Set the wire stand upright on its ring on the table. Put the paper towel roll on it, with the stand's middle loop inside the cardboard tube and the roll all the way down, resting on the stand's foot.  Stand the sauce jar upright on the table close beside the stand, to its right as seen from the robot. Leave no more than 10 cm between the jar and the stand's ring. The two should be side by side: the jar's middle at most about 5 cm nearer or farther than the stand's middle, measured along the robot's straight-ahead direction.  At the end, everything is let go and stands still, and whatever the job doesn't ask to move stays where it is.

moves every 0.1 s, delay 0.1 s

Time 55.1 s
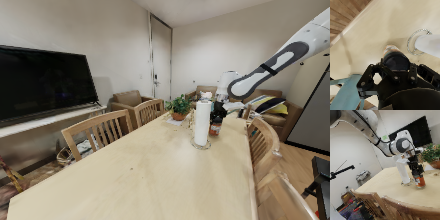C522 R590589398498600502405499468074e652457319

R499503506504499500490
R500502506504499500490
R501502506503499499490
R501502505503499499490
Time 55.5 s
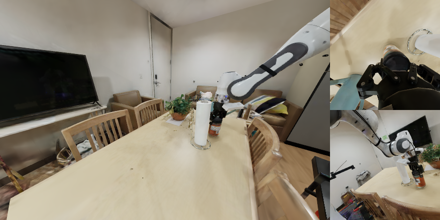C522 R590590398498600503405499468074e652458319

R500501504
R499501503
R500500501
hold
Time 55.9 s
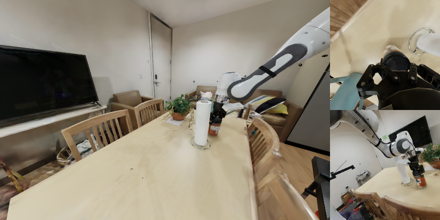C522 R590590400498600505406500466074e651458319

hold
hold
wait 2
R500499500500501500514
R500499500500501500514
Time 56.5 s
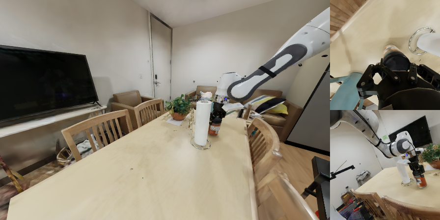C522 R590590400498600505406500466074e650458319

R500499499500501500514
R500500499500500500508
R501501497
R501501496
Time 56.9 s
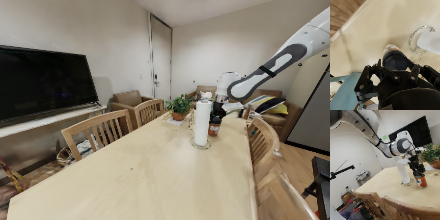C522 R590590400498600506406500467088e650458319

R500501496
R500501496
R501501496
R501501496
R501501497
R501496498
R501491499
R501478499
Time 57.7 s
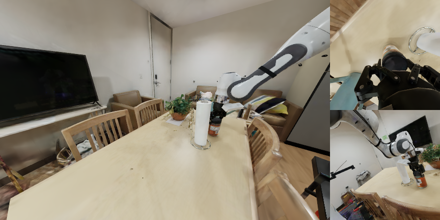C522 R590590400498600505406500467088e650457319

R501467497
R502452495
R504442493
R505438492
